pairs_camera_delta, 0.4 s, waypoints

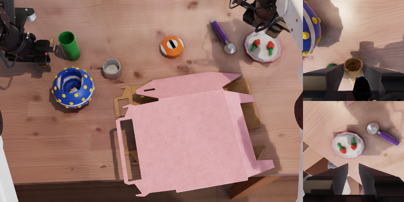R 283 -186 911, 20 13 97, -80 -54 24, 20. L -295 -110 960, 24 24 94, -96 -8 27, 34. Camera 885, 0 -39 -92

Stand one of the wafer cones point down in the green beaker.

R: position x=+0 y=+0 z=+0 grip=-1 | L: position x=+29 y=-72 z=-120 rotation rx=+2.5 ry=+18.1 rz=-19.0 grip=-4
